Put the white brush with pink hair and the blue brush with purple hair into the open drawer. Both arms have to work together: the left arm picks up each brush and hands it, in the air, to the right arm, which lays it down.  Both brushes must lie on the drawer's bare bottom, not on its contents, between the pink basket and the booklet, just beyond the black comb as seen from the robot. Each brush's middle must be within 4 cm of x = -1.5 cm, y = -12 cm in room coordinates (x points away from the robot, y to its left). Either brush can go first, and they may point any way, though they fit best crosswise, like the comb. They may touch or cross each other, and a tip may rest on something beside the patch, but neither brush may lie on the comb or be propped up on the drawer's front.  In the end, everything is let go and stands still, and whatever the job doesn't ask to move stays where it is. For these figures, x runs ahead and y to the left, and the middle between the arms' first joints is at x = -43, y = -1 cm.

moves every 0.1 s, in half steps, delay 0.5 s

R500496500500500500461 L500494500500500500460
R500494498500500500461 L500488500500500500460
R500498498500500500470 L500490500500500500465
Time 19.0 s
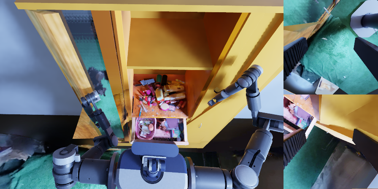C556 R615733390499596530583484554075e662713347 L415804384500600502565501424075e452775340

R500500498500498500490e507492495 L500496502500500500485e483508504
R500500498498498500506e507494495 Le484508502
L494500499
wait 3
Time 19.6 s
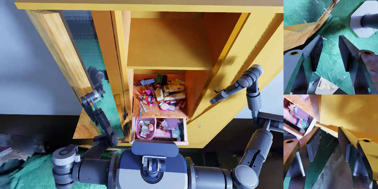C556 R615732391499595530583484553032e662713347 L415803384500600502565501424027e452774341

L500500502502500502500e498502498
L501498506503498506500e501508490
L503498510506494515500e504514480
L506498517511492522500e508522469
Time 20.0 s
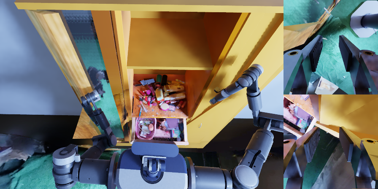C556 R615732391499596530583484553035e663712347 L415803384500600502565501424029e450775341

L516498520515492524500e509528459
L527494523519494525500e510532451
L541490527525494525500e511534443
L559488527532496522500e510536435
L577486526534498518500e509534431
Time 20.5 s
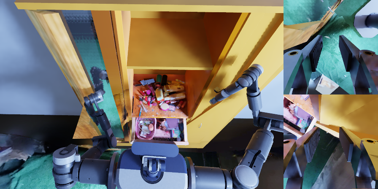C556 R615732391499596529583484553035e663712347 L415802385494600504567507426029e450777339

L594484520535502512500e507532430
L611484512537506507500e505530428
L625484501536508500500e503528426
L632486488533510494500e503522430
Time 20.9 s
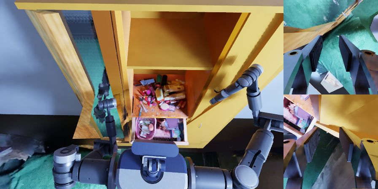C556 R615732391499596529583484554035e663712347 L421800392474594521569533436029e452784328

L635486480531512490500e502520436
L630488472528512487500e499516439
L617488466522512487500e498512449
L599490466516512486500e499508460
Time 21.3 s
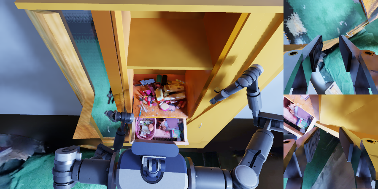C556 R615732391499596529583484554035e663712347 L441796396467583545567554449029e453790314

L574492471511510489500e498506469
L545496479507506493500e498504480
L519500490e499502492
L504502497
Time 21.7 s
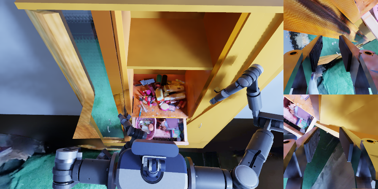C556 R615732391499596529583484554035e663712347 L467793393477573565568559457029e454794302

hold
hold
hold
L507502505500500496500e500500498
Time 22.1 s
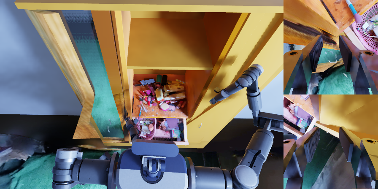C556 R615732391499596529583484554035e663712347 L480791388486569571570558458029e453795297

L520510519504496486500e497502490
L532520534508492471500e489506474
L541532543509490459500e482510464
L545538546510488451500e477512457
L543540544508488449500e476510453
L538540537504488448500e478508453
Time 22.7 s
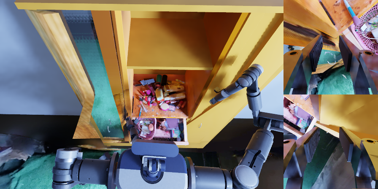C556 R615732391499596529583484554035e663712347 L482791389488568572572556459029e453795295

L529536528502486452500e481506457
L520526521503488462500e484504466
L511518509501494476500e489504476
L502510500499498492500e493502489
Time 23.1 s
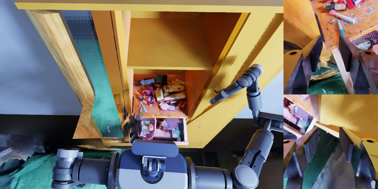C556 R615732391499596529583484554035e663712347 L492796399504563577590531469029e450797289

hold
hold
hold
hold
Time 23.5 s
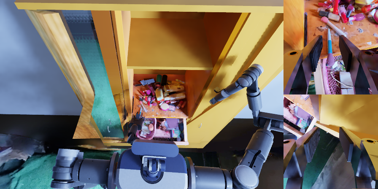C556 R615732391499596529583484554035e663712347 L498801405517557580597502477029e447798282

L499510506
L500520514500502500500
L499518512e474510519
L497518512e471510521
L498520516502502500500
L499518512
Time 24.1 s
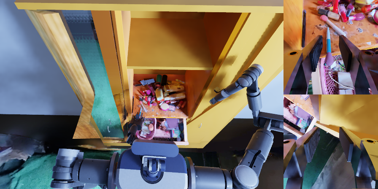C556 R615732391499596529583484554035e663712347 L499802405518557580598500478029e446798281

L497514506
L500512502
L500514500
L498514500
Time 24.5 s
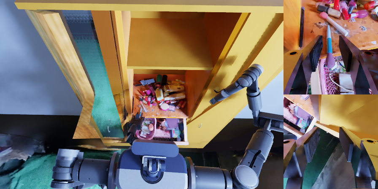C556 R615732391499596529583484554035e663712347 L499806408519557580597499477029e442799284

L498516500
L500516500e485504504
L500510500500502502494e489504507
L498502500500502502494
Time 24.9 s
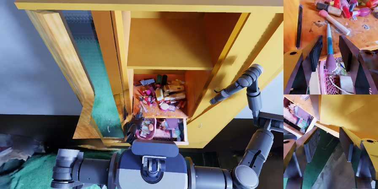C556 R615732391499596529583484554035e663712347 L499809409520557580597499477029e440800284

L498500500500500500488
L500500500500500500488
L500502500500500500489
L500502500500500500492
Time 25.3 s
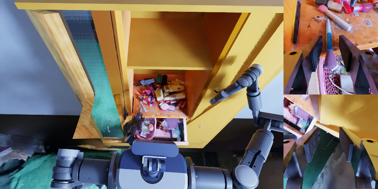C556 R615732391499596529583484554035e663712347 L499812409520557580597499476029e439800284

L500500500500500500494
L500500500500500500495
L500500500500500500495
L500500500500500500495
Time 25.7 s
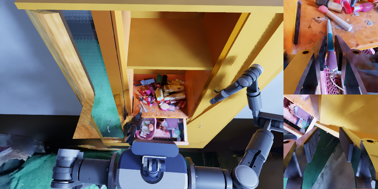C556 R615732391499596529583484554035e663712347 L498812409520557580597500476012e438801284

L500490500500500500504
L500480498
L500474498
L502474498
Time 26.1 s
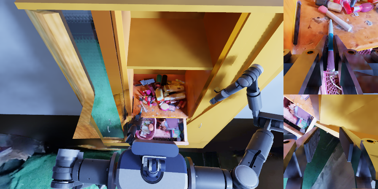C556 R615732391499596529583484554035e663712347 L498812409520557580597500476008e438801284

L502474496
L500472496
L500482498
L502492500
hold
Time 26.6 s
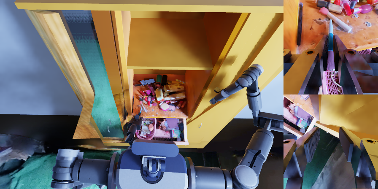C556 R615732391499596529583484554035e663712347 L498809408519557579597500476008e439800285

hold
hold
hold
R488520501498502498500e489510507
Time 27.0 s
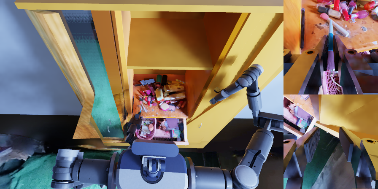C556 R615732391499596529583484554035e663712347 L498805408520557580597500476008e441800285

R454570500491504493500e461534523
R408632495484506486500e422566543
R370676476480504479500e387590549
R347694449483500476500e364606542
R344684426491496477500e356608527
R353656416496492481500e364598512
R381616421501490488500e387576498
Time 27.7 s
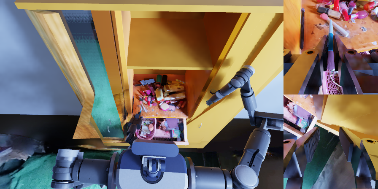C556 R609741391504597526584483551035e657717350 L498805408520557580597500476008e441800285

R422568444501490494500e428548495
R467526474e470520496
R491506493
hold
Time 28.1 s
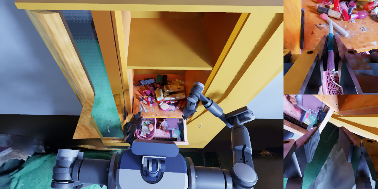C556 R581778381520596517583474549035e633735357 L498805408520557580597500476008e441800285

hold
hold
R491500507502506502500e496500500
R471500521501518508500e486500502
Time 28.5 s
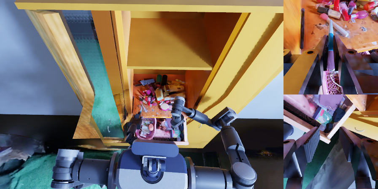C556 R568790372523595519579470553035e619745357 L498805408520557580597500476008e441800285

R447500540500534516500e469498504
R425500555499548522500e455496507
R411502566499556524500e443494507
R407504569497562524500e435490506
R409508567493564523500e431488506
R416512560492562519500e431488502
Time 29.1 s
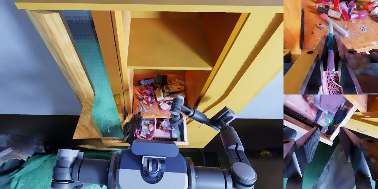C556 R564791375521596517585473545035e617745357 L498805408520557580597500476008e441800285

R425516549492558515500e436488500
R437516537490548513500e446490499
R455514525491536509500e458492499
R472510513495522505500e474494499
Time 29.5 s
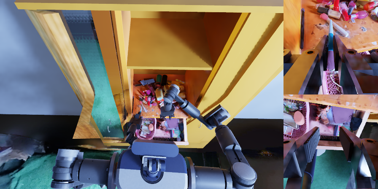C556 R546792389510599510599490504035e606743358 L498805408520557580597500476008e441800285

R487504504498508502500e490498499
hold
hold
hold
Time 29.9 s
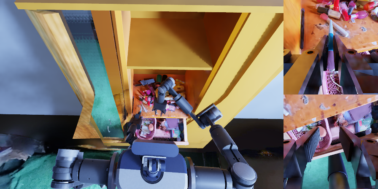C556 R533795399502600502594499465035e594741358 L498805408520557580597500476008e441800285

hold
L538494485498506500500e507498509
L620478444498520498500e519496523
L674464411502532498500e526492531
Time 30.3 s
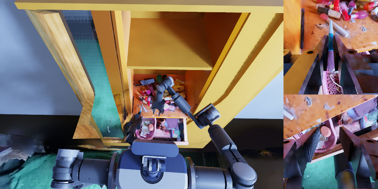C556 R530796400500600500591500459035e591741358 L498805408520557580597500476008e441800286

L641470421502526502500e521494529
L563484463502512502500e512496516
L517492494
hold
hold
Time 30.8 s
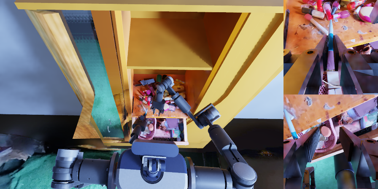C556 R530796400500600500591500459035e591741358 L513803400527558577594499467008e443799288

hold
R500512498502500500500e502510496
R499536496504498499500e505524491
R497542494e503526490
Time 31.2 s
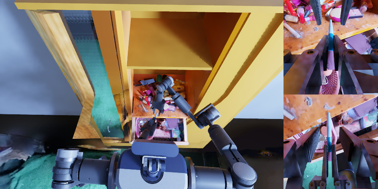C556 R530796400500600500591500459035e591741358 L527800392534557575591500459008e446798291

R499526494e503514494
R500508496
hold
hold
hold
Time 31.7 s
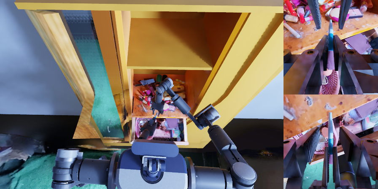C556 R529800400501600502591500459035e592743357 L527800392534557575591500459008e446798291

R500500500502500500494
R500500500502500500494
R502500500500500498488
R500500500500500500488
R498500500500500500488
R502500500500500500489
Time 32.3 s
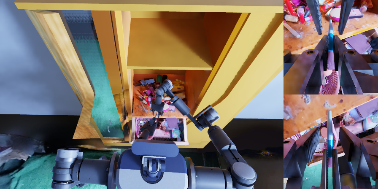C556 R529802400501600502591500459035e592744357 L527800392533557575591500459008e446798291

R500500500500500500492
R500500500500500500494
R498500500500500500495
R500500500500500500495
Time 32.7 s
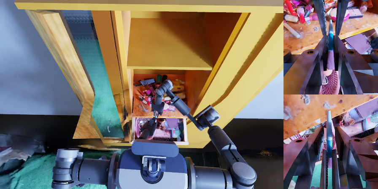C556 R530802400501600503591500459017e592744357 L527800392533557575591500459008e446798291

R500500500500500500495
R500500500500500500504
hold
hold
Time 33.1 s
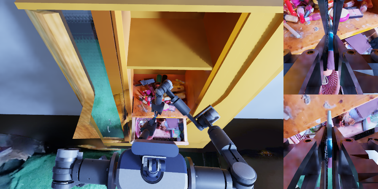C556 R530802400501600503591500459008e592744357 L527800392533557575591500459008e446798291

hold
L500500500500500500517
L500500500500500500517
L500500500500500500514
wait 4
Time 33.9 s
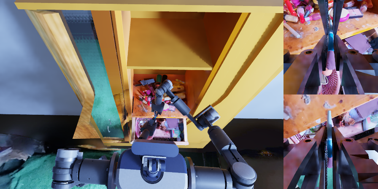C556 R530802400501600503591500459008e592744357 L527800392533557575591500459015e446798291

L498490498
L498480498
L498476498
L499474496
L500484498
L502494500
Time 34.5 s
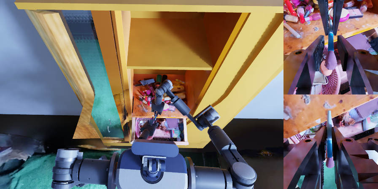C556 R530802400501600503591500459008e592744357 L526800392533558575591500459023e446798291

Le505498491
Le505498491
hold
hold
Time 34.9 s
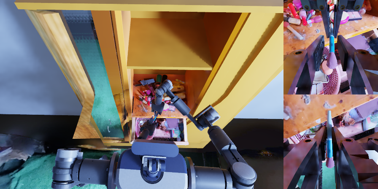C556 R530802400501600503591500459008e592744357 L526796392533558575591500459023e447798291

hold
R502500500500502500500e502500500
R504504500502506500500e506504499
R508506499502512500500e510508497
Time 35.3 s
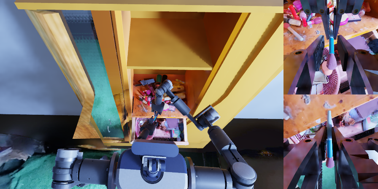C556 R530802400501600503591500459008e592744357 L526795392533557575591500459023e448797291

R515510496502518500500e517512496
R519514494504524500500e523516495
R523516495506528501500e527520493
R527520491506530501500e531522492
R530522488506532501500e535524490
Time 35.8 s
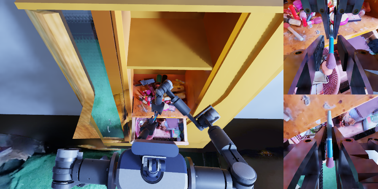C556 R530802400501600503590501456008e593745357 L526795392533557575591500459023e448797291

R530524484506536501500e538526488
R533526480506538501500e540528487
R533526476506538503500e542528485
R534526472505538505500e546528484
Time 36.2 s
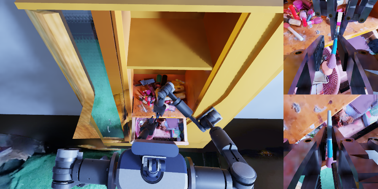C556 R534804399501600507580503440008e598748356 L526795392533557575591500459023e448797291

R534528468505538505500e547528482
R534528466506538503500e545528479
R533528464505536505500e543526479
R531526461505536505500e543524479
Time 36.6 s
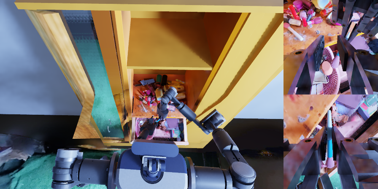C556 R539809396502599511560507420008e605753353 L526795392533557575591500459023e448797291

R531524459503534504500e541522479
R527522459501530504500e537518480
R525520461501528504500e535516480
R522518464501524504500e530516482
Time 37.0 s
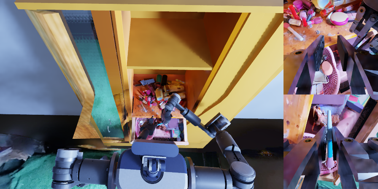C556 R545814389502599515534513407008e614759350 L526795392533557575591500459023e448797291

R520514468501520504500e528514483
R515512474501516504500e522510487
R513508479500512502500e515506490
R508506487500508500500e509504495
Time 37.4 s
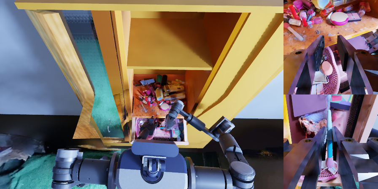C556 R551818381502599517509517402008e621763346 L526795392533557575591500459023e448797291

R502502496e504502499
hold
hold
hold
